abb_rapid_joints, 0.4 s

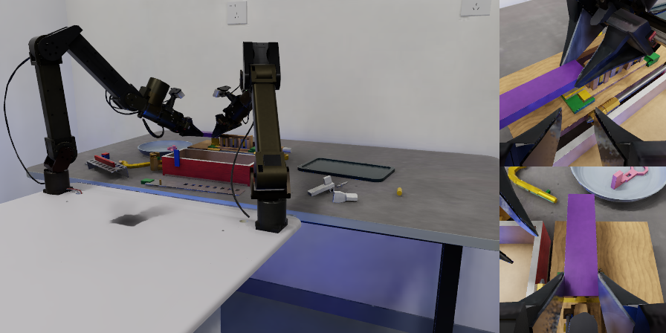R joints 30 132 117 -48 -38 -52, 427 54 105, 0 71 -71, 100 -1 -1, 28. L joints -27 87 39 19 8 5, 369 92 113, 70 -51 -50, -59 -81 0, 28. Camera -817 -631 371, 88 40 -26, 41 -91 -1
T_ROB_R: MoveAbsJ [30.1,132.0,117.4,-47.5,-37.6,-51.8], vmax, fine, tool0;
T_ROB_R: g_MoveTo 27.9;
T_ROB_L: MoveAbsJ [-26.6,86.7,39.2,18.5,7.5,4.8], vmax, fine, tool0;
T_ROB_L: g_MoveTo 27.7;

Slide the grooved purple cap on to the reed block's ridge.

T_ROB_R: MoveAbsJ [29.4,130.5,115.3,-46.1,-38.8,-52.6], vmax, fine, tool0;
T_ROB_R: g_MoveTo 0.0;
T_ROB_L: g_MoveTo 27.6;
